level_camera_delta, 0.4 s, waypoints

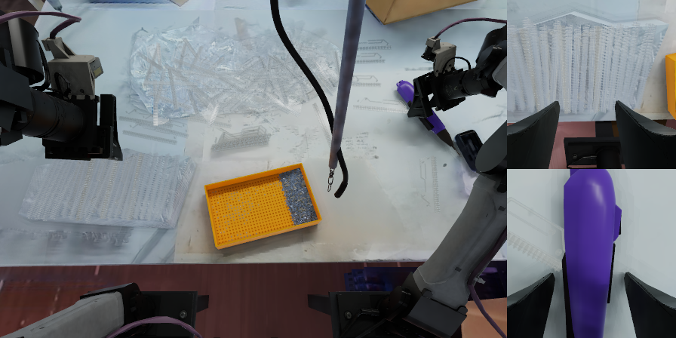R 457 604 450, -24 86 46, 90 1 44, 70. L -272 428 221, 1 93 38, 100 0 -1, 55. Camera 622, 0 92 40, 100 0 0

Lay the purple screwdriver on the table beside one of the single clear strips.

R498501499500502499501 L500500500500500500501
